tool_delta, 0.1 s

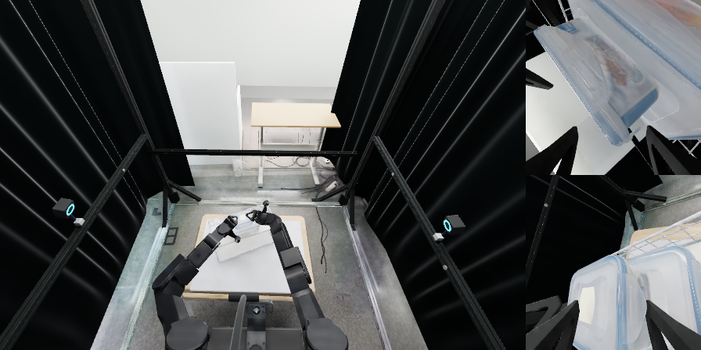R -50 1093 740, -80 43 42, 56 79 24, 60. L -151 1092 705, 35 47 81, -57 79 -22, 64. Camera 1412, 1 71 71, 100 -2 0

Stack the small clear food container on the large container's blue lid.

R520513479498502501501 L488506486499499499501
